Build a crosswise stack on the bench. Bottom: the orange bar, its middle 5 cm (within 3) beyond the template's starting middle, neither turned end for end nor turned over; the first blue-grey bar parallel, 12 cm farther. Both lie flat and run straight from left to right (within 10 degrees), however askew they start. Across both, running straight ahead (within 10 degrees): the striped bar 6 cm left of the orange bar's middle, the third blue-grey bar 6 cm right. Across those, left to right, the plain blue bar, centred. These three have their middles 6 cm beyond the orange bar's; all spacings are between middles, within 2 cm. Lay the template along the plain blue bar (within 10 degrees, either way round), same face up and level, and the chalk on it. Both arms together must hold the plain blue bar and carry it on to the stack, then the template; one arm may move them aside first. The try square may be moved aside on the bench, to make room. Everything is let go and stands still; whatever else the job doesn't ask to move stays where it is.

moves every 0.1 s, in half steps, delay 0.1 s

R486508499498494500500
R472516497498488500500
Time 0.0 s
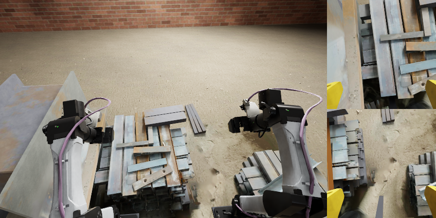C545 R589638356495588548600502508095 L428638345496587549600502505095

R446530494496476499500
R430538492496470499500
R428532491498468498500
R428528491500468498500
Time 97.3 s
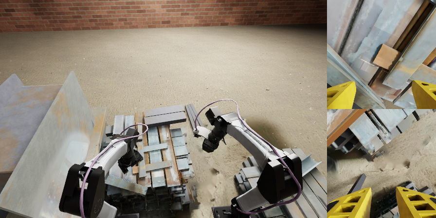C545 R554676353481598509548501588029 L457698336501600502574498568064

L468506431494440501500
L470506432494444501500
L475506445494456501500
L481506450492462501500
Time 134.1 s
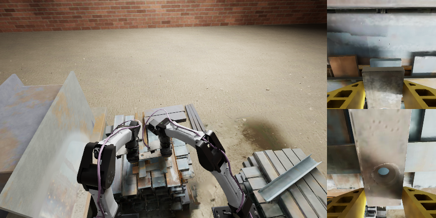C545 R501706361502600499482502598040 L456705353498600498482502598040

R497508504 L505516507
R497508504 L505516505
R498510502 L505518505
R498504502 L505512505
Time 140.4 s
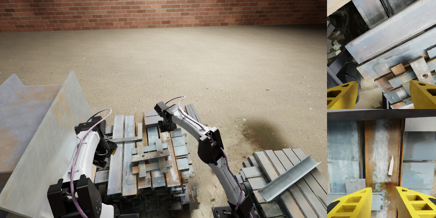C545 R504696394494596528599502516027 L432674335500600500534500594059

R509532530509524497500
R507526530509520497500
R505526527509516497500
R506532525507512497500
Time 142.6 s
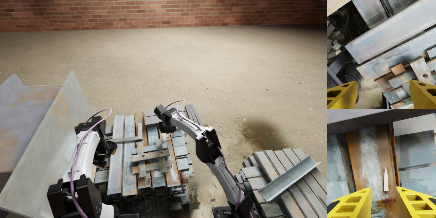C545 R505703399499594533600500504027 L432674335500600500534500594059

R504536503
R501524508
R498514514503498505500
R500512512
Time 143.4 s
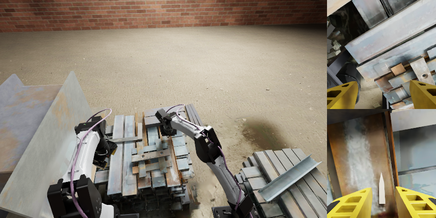C545 R507712399500595532600499503027 L432674335500600500534500594059

R495512503
R496510501
R496506501
R498504500
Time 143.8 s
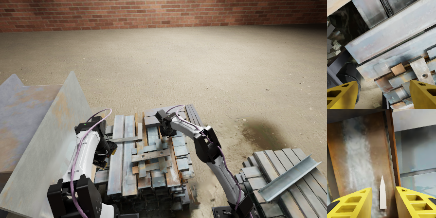C545 R507713399500594533600500503027 L432674335500600500534500594059

hold
hold
hold
hold
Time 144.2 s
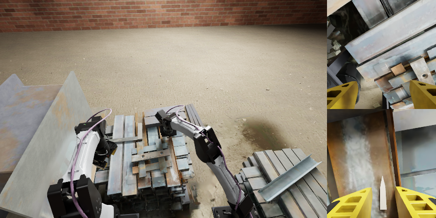C545 R507713399499594533600499503027 L432674335500600500534500594059

R498500500500498500474
R498500500500500500474
R500500500500500500492
hold
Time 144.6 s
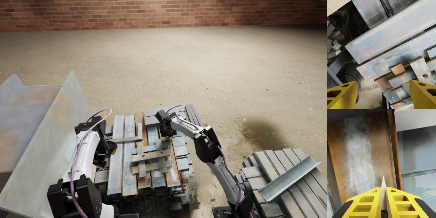C545 R506713399499595533600500504005 L432674335500600500534500594059

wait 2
R500472500
R500444500
R500428500
R498422502
R501418494500498500496
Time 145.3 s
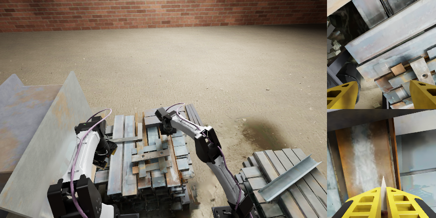C545 R506708400498594533600500504005 L432674335500600500534500594059

R502410488498496498496
R494422475498484498496
R487440461496472497496
R482470442495460495496
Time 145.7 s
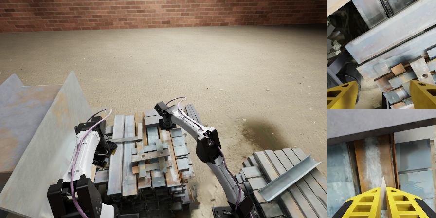C545 R505698400497594534600501507005 L432674335500600500534500594059

R473462436498450500496
R454444439505444505496
R440430449512442512496
R437432454514442515496
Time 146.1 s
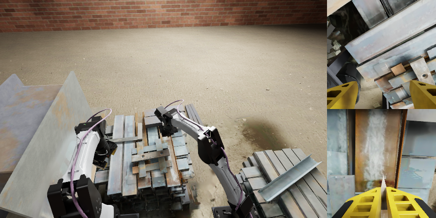C545 R503701389494597525595497532005 L432674335500600500534500594059

R441442453512442512496
R445446454510442512496
R446450452508442512496
R446448448508440512496
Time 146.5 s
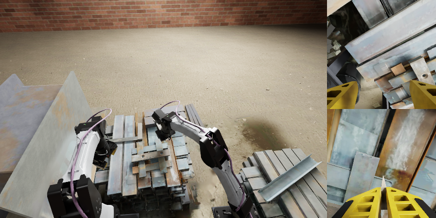C545 R498700383487596523585499553005 L432674335500600500534500594059

R447446446508440512496
R447446444508440512496
R447446444508440512496
R447448444508440512496
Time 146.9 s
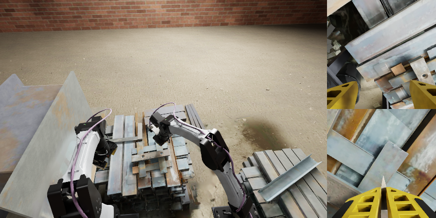C545 R492700374479596517564500577005 L432674335500600500534500594059

R449448442506442511496
R450450440506440511496
R452450439506440511496
R454450437504442511496
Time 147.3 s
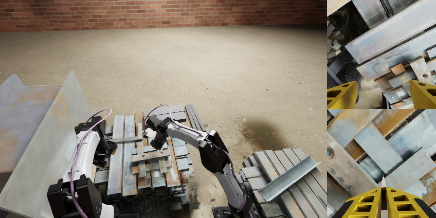C545 R486699368475596511544501590005 L432674335500600500534500594059

R458450438504446511496
R468452450503458509496
R476454463503470509496
R484474475503482509496
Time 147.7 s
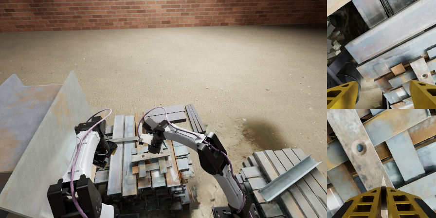C545 R482699360472596504521502598005 L432674335500600500534500594059

R487490483503490509496
R488500486503492509496
R486498487502494511496
R481492491504496511496
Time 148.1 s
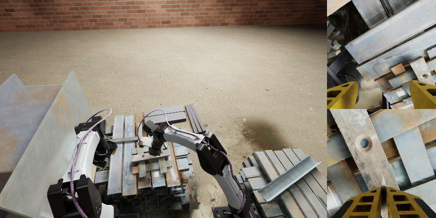C545 R482704359472596503518502598005 L432674335500600500534500594059

R481490493504496511496
R481482494504496511496
R481478493502496511496
R483474493503496509496
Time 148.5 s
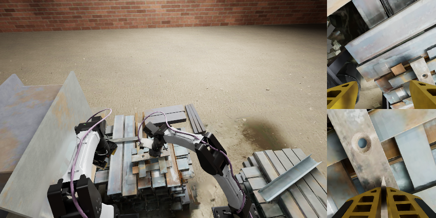C545 R482706360471596504518501598005 L432674335500600500534500594059

R486480489501496508496
R488486490501496506496
R488486490501496506496
R488488490501496506496
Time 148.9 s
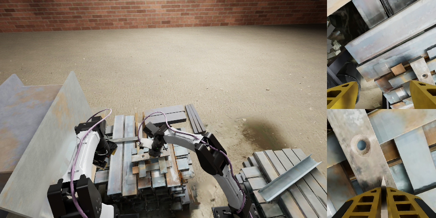C545 R482706360470595504518501598005 L432674335500600500534500594059

R488494490501496506496
R488494488499496506496
R490494488499496506496
R490494488
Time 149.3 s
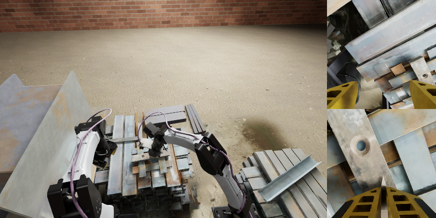C545 R481707360469595505517501598005 L432674335500600500534500594059

R490494488
R490494488
R490494486
R490494486
R490494488
R490494486
R490494488499498504540
R490494488499498504540
R490492488499498504526
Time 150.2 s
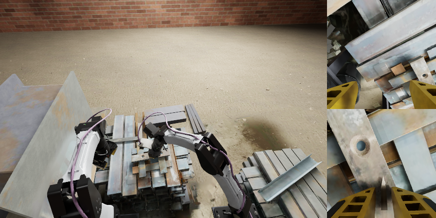C545 R481707360469595505517500598031 L432674335500600500534500594059

R492492486
R493492484
R494492487
R496482487
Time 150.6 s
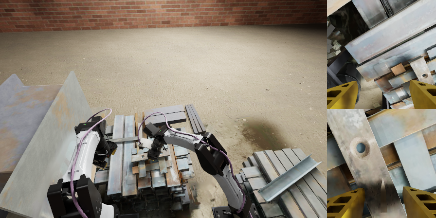C545 R481707360468595505517500599044 L432674335500600500534500594059

R498470489
R501442494
R504414501
R507386507
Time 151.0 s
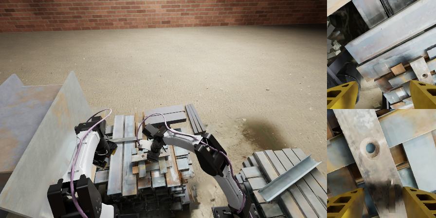C545 R480706357469595503515502599044 L432674335500600500534500594059

R508368510503504505500
R546366504502508502500
R581368500502512498500
R602392498501514496500
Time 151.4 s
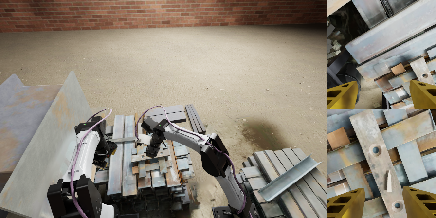C545 R481691357468595503515502599044 L432674335500600500534500594059

R611416502499516494500
R609442503499518492500
R577468504499512492500
R577478502499512494500
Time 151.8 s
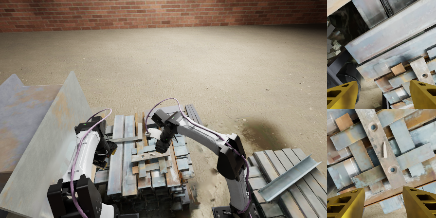C545 R496679355470595504523503597044 L432674335500600500534500594059

R584482505501512494500
R596482507503514494500
R598474511507514497500
R596474511507514497500
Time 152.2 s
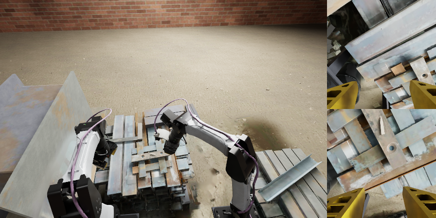C545 R507679354473596503528505596044 L432674335500600500534500594059

R590480510507512495500
R593482513507512495500
R596486509507512495500
R594486509507512495500
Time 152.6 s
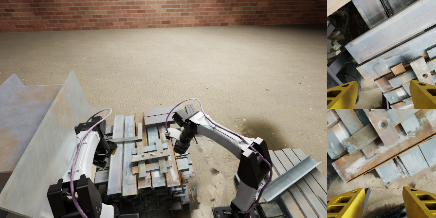C545 R522678353475597504535505593044 L432674335500600500534500594059

R596484507507512493500
R596484507505512493500
R595488505505510493500
R589488504503510492500
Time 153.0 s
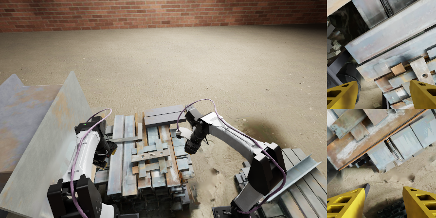C545 R534678354476597506541504591044 L432674335500600500534500594059

R579490500503508492500
R569490498503506492500
R561490499501504492500
R553490499501504492500
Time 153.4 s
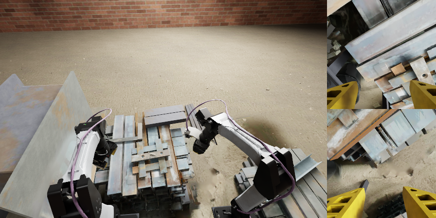C545 R544678354478597508545503589044 L432674335500600500534500594059

R545490500501504492500
R541490497503504494500
R539490497503504494500
R539490499503504494500
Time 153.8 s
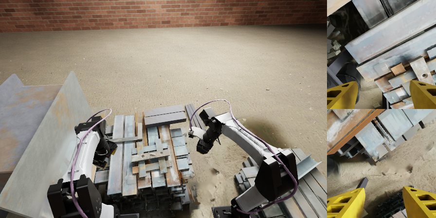C545 R548678353479597508546503589044 L432674335500600500534500594059

R536490500501504494500
R539490499501504494500
R533490498501504494500
R527490497501502494500
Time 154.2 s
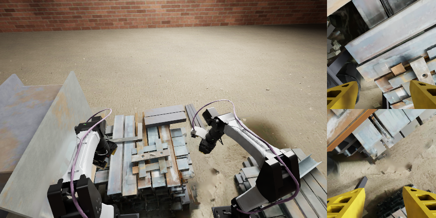C545 R551677354479597508548503588044 L432674335500600500534500594059

R521490498
R521490498
R520490500503502494500
R520490500503502494500
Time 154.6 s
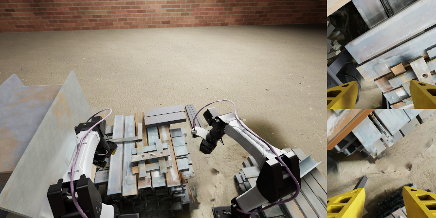C545 R552677353480598508547503588044 L432674335500600500534500594059

R516492499
R510494500
R506496501
hold
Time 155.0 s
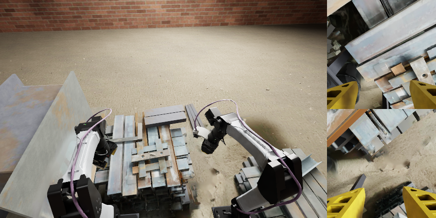C545 R554676353482598509548501588044 L432674335500600500534500594059

hold
hold
R497498504
R497498504
R497498504
R497498504
hold
R497498504
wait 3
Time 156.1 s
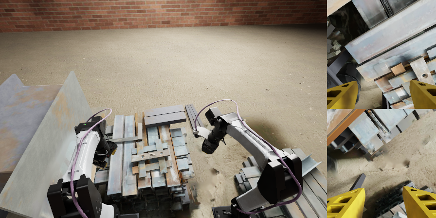C545 R554676353482598509548501588044 L432674335500600500534500594059

hold
hold
hold
hold
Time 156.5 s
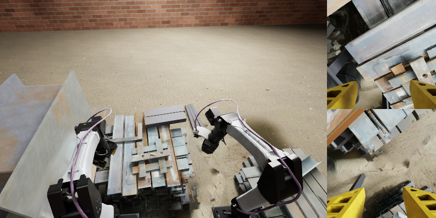C545 R554676353482598509548501588044 L432674335500600500534500594059

hold
hold
hold
hold
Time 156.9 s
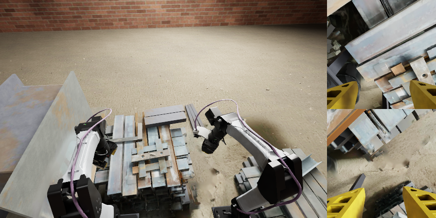C545 R554676353482598509548501588044 L432674335500600500534500594059

hold
hold
hold
hold
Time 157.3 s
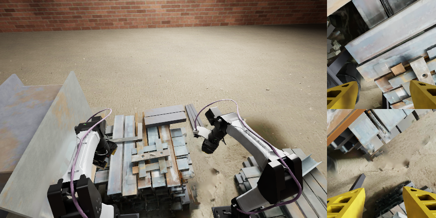C545 R554676353482598509548501588044 L432674335500600500534500594059

done
